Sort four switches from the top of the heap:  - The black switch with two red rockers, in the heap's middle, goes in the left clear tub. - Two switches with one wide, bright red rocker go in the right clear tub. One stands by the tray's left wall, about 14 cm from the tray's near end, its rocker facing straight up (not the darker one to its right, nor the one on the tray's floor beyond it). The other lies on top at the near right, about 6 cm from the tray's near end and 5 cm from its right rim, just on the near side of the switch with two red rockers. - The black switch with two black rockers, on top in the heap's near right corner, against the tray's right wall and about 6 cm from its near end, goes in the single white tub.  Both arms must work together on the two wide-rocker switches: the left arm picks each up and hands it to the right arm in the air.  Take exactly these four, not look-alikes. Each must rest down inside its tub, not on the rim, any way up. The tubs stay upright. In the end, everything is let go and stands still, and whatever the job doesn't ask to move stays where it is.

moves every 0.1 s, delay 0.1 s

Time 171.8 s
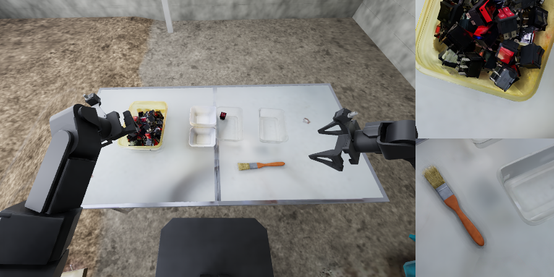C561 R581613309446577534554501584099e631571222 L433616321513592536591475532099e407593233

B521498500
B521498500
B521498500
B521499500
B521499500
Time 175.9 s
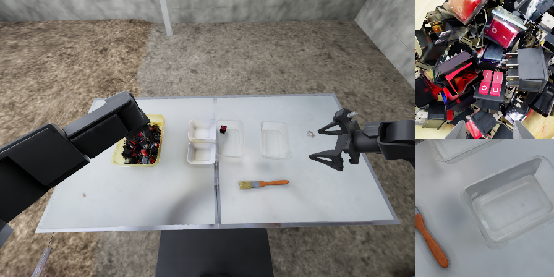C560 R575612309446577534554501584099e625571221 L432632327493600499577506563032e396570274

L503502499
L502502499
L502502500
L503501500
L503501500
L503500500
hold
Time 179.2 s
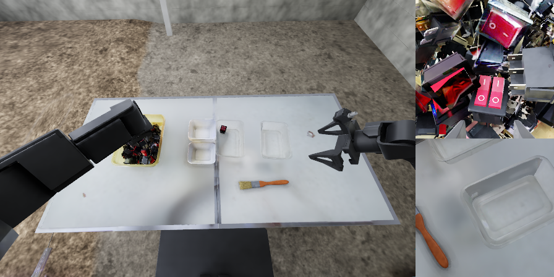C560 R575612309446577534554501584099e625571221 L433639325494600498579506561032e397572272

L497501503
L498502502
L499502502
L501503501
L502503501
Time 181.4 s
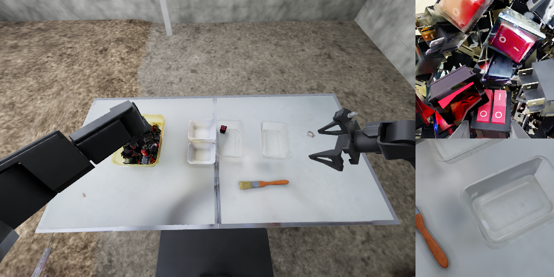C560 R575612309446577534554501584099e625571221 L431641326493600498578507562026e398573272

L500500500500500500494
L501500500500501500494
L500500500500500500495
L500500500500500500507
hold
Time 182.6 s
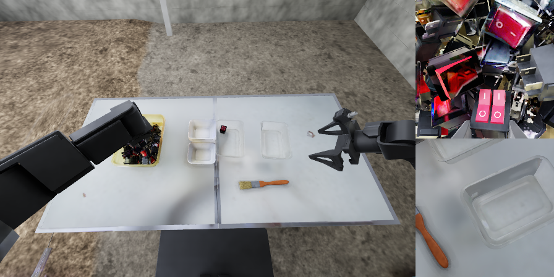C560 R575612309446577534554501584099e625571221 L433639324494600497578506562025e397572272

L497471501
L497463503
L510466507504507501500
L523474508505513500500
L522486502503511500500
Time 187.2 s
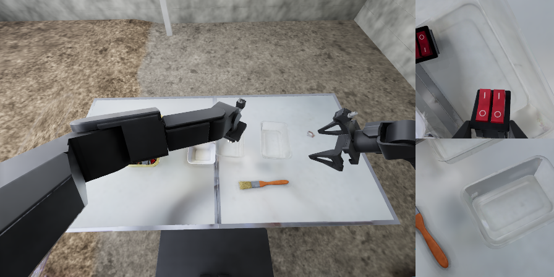C560 R575612309446577534554501584099e625571221 L517637330521597515584490447025e438570297

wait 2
L500508500
L500516500
L499522498
L498520498
L498515500
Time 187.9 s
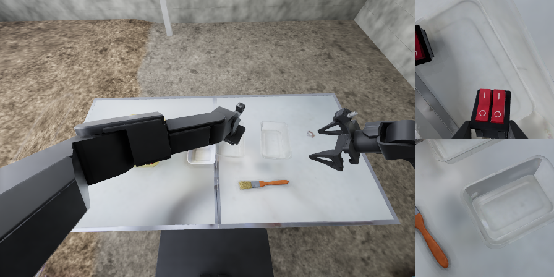C560 R575612309446577534554501584099e625571221 L517644329521597515584490446025e440572296

L499511501
L500509501
L500508500
L500508499
L499508499
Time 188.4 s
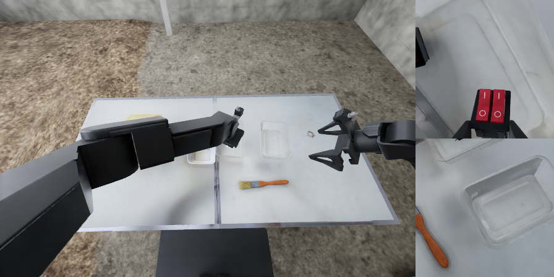C560 R575612309446577534554501584099e625571221 L517648330521596516584490447025e441574295

L500508499
L500506499
L500502500
hold
hold
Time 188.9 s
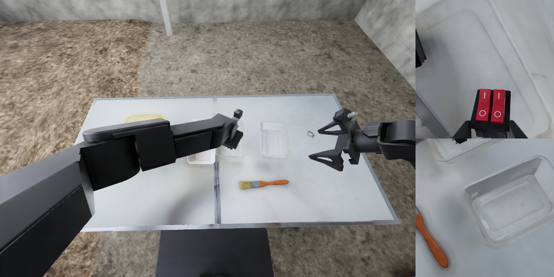C560 R575612309446577534554501584099e625571221 L516651330521597516584491447025e442575294

hold
L501500500500501500518
L500500500500501500518
L500500500500500500511
hold
hold
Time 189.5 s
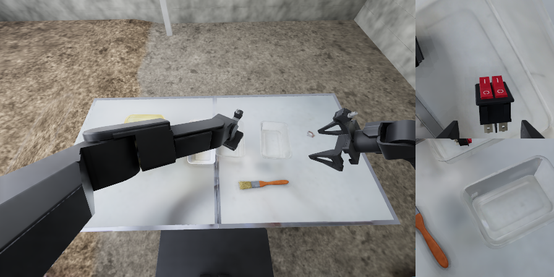C560 R575612309446577534554501584099e625571221 L517651330521597515584490446041e442574294

hold
L499488500
L498477500
L499457499
L494443503
L482441504502504498500
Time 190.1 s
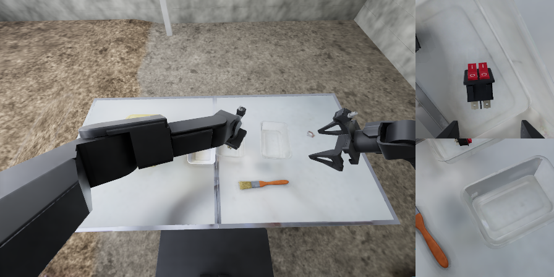C560 R575612309446577534554501584099e625571221 L516639327520597513584490447041e437571296

L476445501502508497500
L463466501501509498500e453484496
L460484502499511497500e454490490
L458496501498510498500
L467500501499505500500
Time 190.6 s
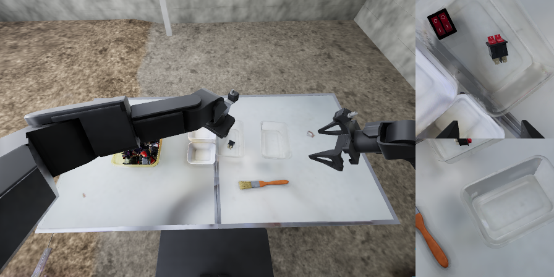C560 R575612309446577534554501584099e625571221 L505625327525596509572488432041e422563297

L469497501499505499500
L467496498498510498500
L455496502499510499500
L463495508500504501500
L466496507500504501500
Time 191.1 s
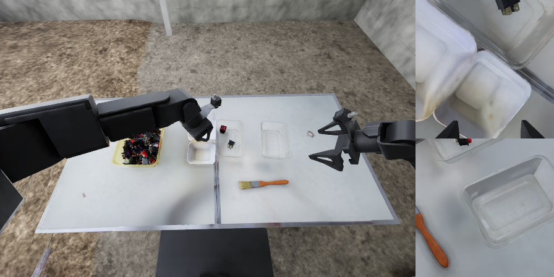C560 R575612309446577534554501584099e625571221 L489626325527596501560484421041e408558293

L466496502499509499500
L452499504499509500500e471486486
L458501508499503502500e478491488
L464500507499503501500
L464497503499508499500
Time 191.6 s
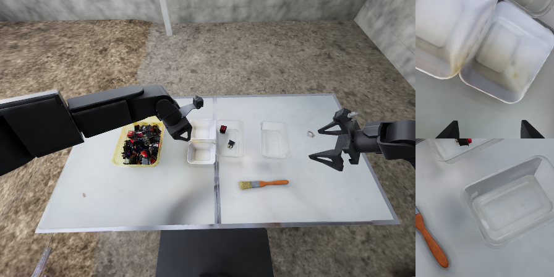C560 R575612309446577534554501584099e625571221 L475626324528596493545481413041e398553289

L453499504499508500500
L460498509500503501500
L463499506499504502500
L463499500498509500500
L452499503499508501500
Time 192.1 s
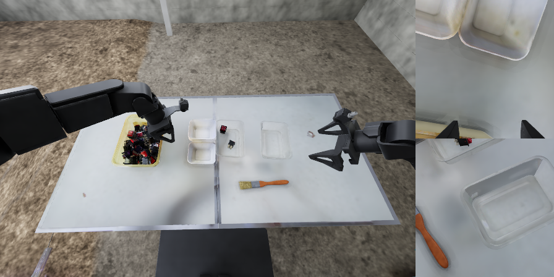C560 R575612309446577534554501584099e625571221 L462625323529594485527477407041e393548287

L459499507500503502500
L465503505500503502500
L470505501499506501500
L467506502499505502500
L469503504500503502500e494499494
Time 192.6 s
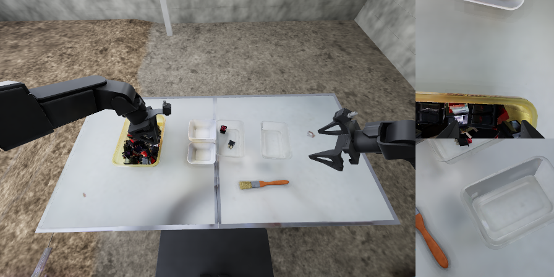C560 R575612309446577534554501584099e625571221 L449627322528593478513474404041e390545285

L480505503e496503494
L491507503501497500500
L495510497
L497508498
L497504501
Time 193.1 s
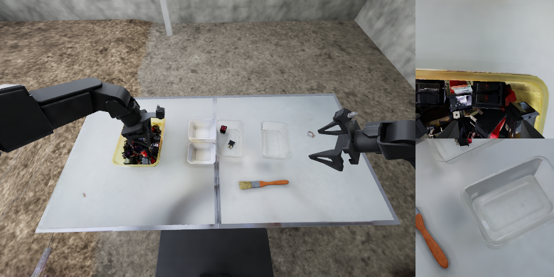C560 R575612309446577534554501584099e625571221 L443630322526594477511473404041e390546285

L499504501
L500506500
L502505499
L502504500
L502502502
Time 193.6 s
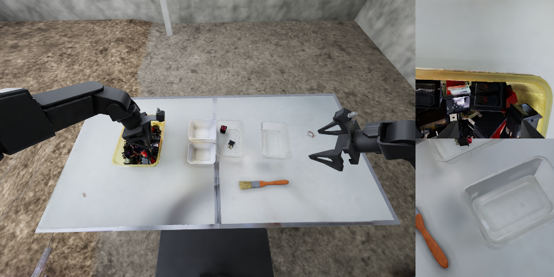C560 R575612309446577534554501584099e625571221 L443633321526594477511473404041e390548284

L501501502
hold
hold
hold
hold
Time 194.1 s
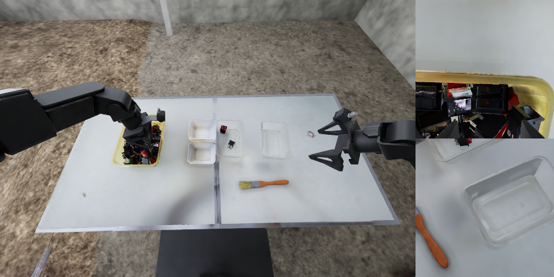C560 R575612309446577534554501584099e625571221 L443633321526594477512474404041e391548284

hold
hold
L503505498500501504500
L505510496499502507500
L508508494499503505500
L506508493499502502500
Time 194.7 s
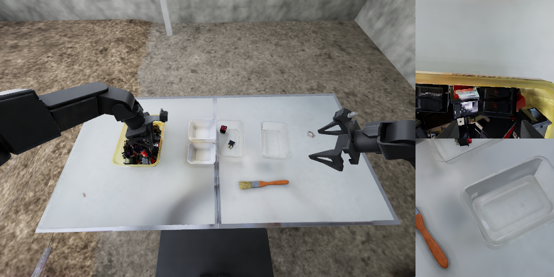C560 R575612309446577534554501584099e625571221 L445635322521595478514475404041e392549285

L501508492
L500507493
L501507494
L502508495
L501509494
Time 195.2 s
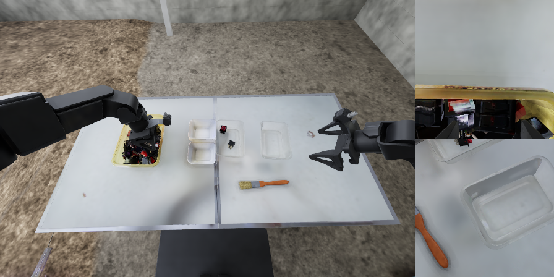C560 R575612309446577534554501584099e625571221 L446637321520595478512475404041e393551285

L500508494
L499506496
L499505496
L499505496
L499505496
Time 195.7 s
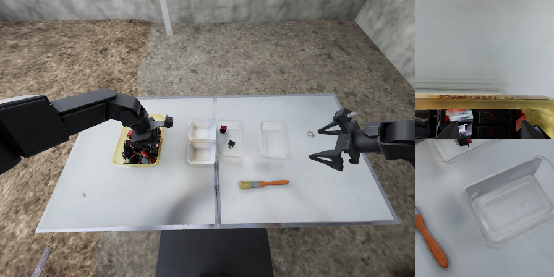C560 R575612309446577534554501584099e625571221 L446639320520595478513475404041e394552286

L499503497
L499502497
L498502497
L498502497
L499502498
L499501499
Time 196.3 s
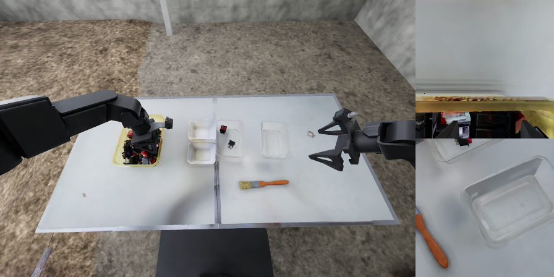C560 R575612309446577534554501584099e625571221 L446640320520595477513475404041e394552286

hold
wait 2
L500500500500500500495
L500500500500500500495
L500500500500500500494
L500500500500500500494
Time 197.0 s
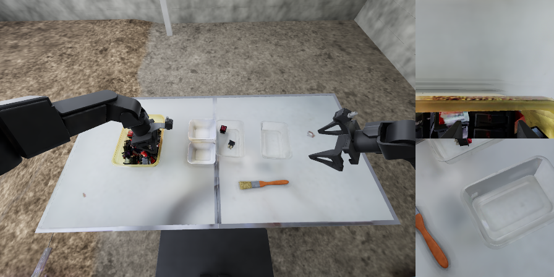C560 R575612309446577534554501584099e625571221 L446640319519595477513474404036e394552286

L500499500500500500494
L500500500500500500494
L500499500500500500494
L500499500500500500495
L500499500500500499495
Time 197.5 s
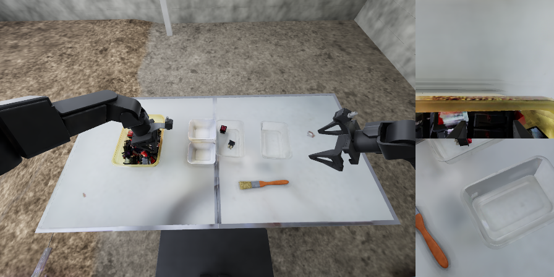C560 R575612309446577534554501584099e625571221 L446641319519595477513474404031e394552286

L500499500500500499507
hold
hold
hold
L500493500
L500487500
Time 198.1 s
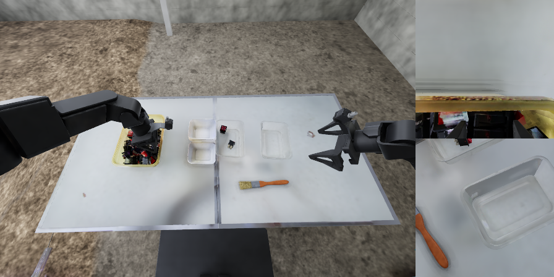C560 R575612309446577534554501584099e625571221 L446640319519595477513474404031e394552286

L502480500
L500476503
L504465505
L506458503502501500500
L519469503506504498500
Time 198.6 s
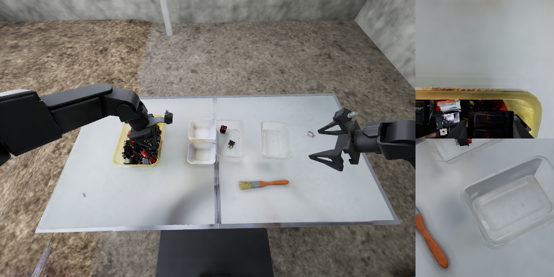C560 R575612309446577534554501584099e625571221 L448630319520595476513473405031e392549285

L531485502507505497500
L537494499506505497500
L544497499506506496500
L546499499506506495500
L545500500506505495500e517520506
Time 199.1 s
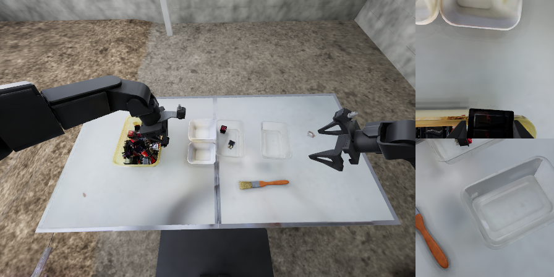C560 R575612309446577534554501584099e625571221 L461625321521597485507483402031e394548287

L529499499504504497500e511515502
L530501499503503496500
L532505503506503497500
L542506501506504495500
L530504497503504496500
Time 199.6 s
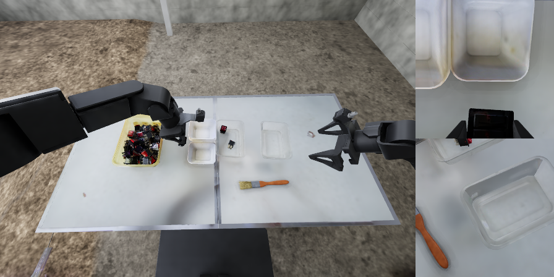C560 R575612309446577534554501584099e625571221 L476627322524597493501492400031e401554290

L520507499502502498500
L516511503503501499500
L520514500502501498500
L517513499501501498500
L510511500501501499500
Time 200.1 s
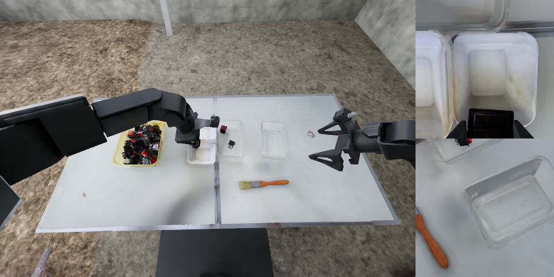C560 R575612309446577534554501584099e625571221 L487632321529596496496497400031e408559292

L506509501
L507507500
L507508499501501500500
L507508499
L506509498
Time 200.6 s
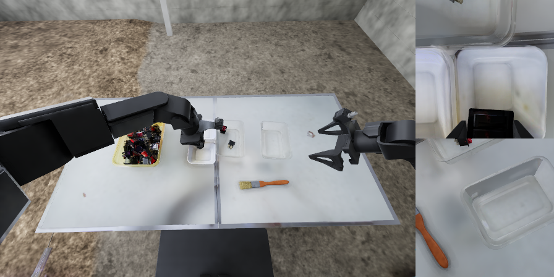C560 R575612309446577534554501584099e625571221 L489635322529596498495500400031e410561292

L506509498
L505507498
L502505498
L501504498
L501503499
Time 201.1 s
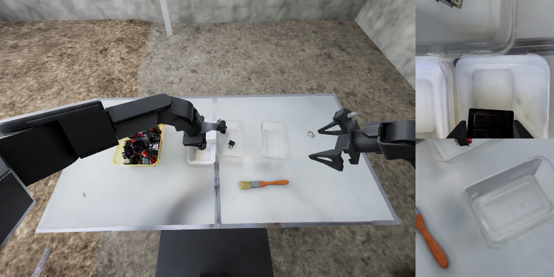C560 R575612309446577534554501584099e625571221 L491636322529596498495499400031e412562292

L501503498
L501503498e501505497
L501502498
L502500499
L501497504
L501496505
L500498503
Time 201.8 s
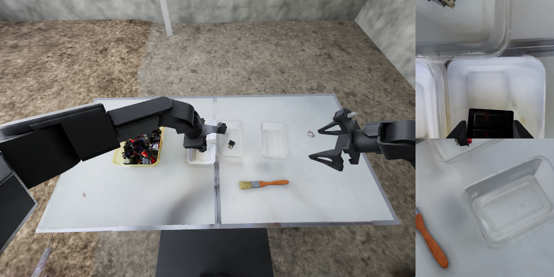C560 R575612309446577534554501584099e625571221 L491638321529596497495499400031e412564292

hold
hold
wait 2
L500508498
L499516496
L499521494
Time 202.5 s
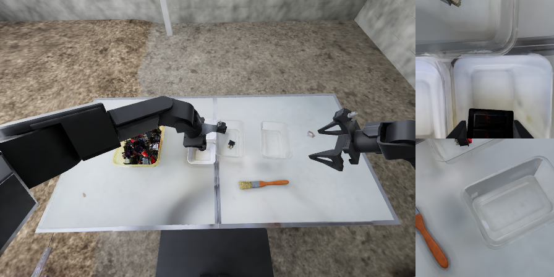C560 R575612309446577534554501584099e625571221 L491639323529596499495501400031e413564292

L498523493
L499519495
L499517495
L499514493
L498514492
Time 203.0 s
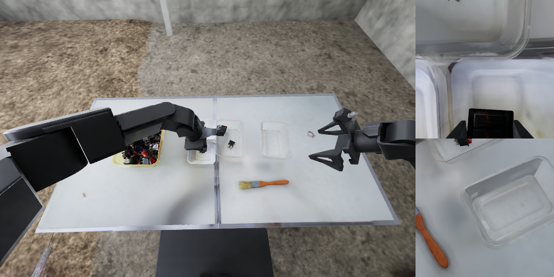C560 R575612309446577534554501584099e625571221 L491645323530595500496501400031e415566291

L498513493
L499513493
L499514494
L499512493
L498508493
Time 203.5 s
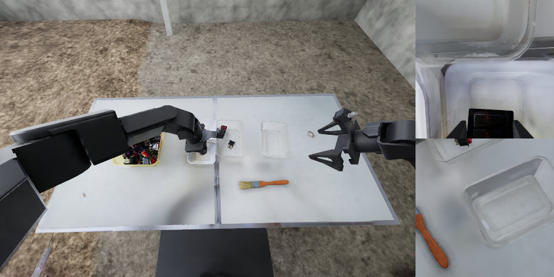C560 R575612309446577534554501584099e625571221 L491649323530595499496501400031e416568291

L498506493
L498505494
L498505494
L498505494
L499504495
L499503497
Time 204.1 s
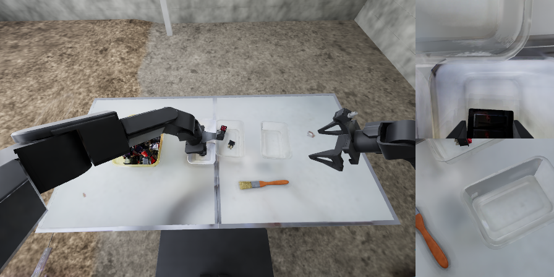C560 R575612309446577534554501584099e625571221 L491650322529596498496500400031e417568291

hold
hold
hold
L500500500501500500514
L500500500501500500507
hold
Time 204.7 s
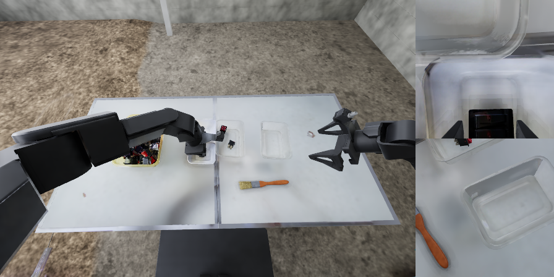C560 R575612309446577534554501584099e625571221 L490651321529596498495500400038e417568291

hold
hold
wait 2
L500488499
L498478499
L496458502
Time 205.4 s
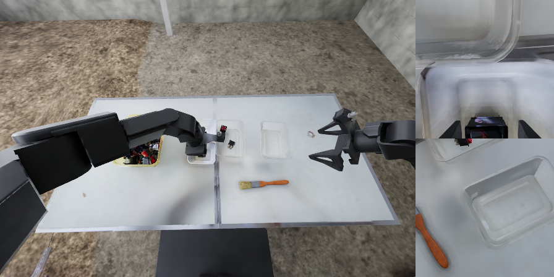C560 R575612309446577534554501584099e625571221 L491649319529596498494499400038e416567291

L491444507
L484437517504499499500
L477441518504500499500
L466466516503499501500
L461486517502499503500
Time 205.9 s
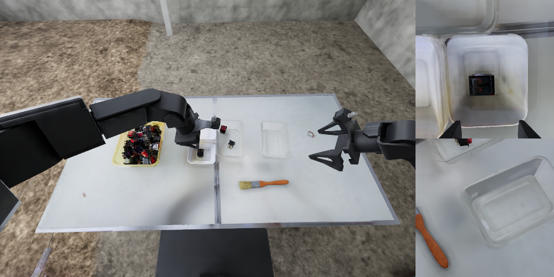C560 R575612309446577534554501584099e625571221 L484628320527596497494498400038e405559290

L460496515501498504500
L471497516502497503500e488495493
L468497517502497503500e487494493
L466498517501497502500
L455502516500496505500
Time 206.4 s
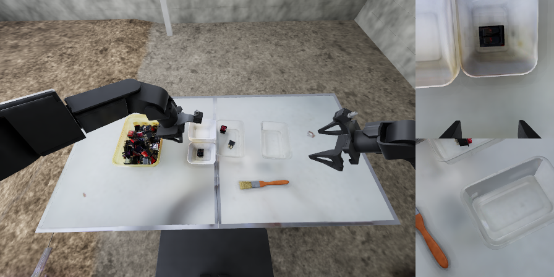C560 R575612309446577534554501584099e625571221 L471626324524597497492499400038e398554288

L464500516501496504500
L467497517502497504500
L464497517502498504500
L455497519502497505500
L463497517502496504500
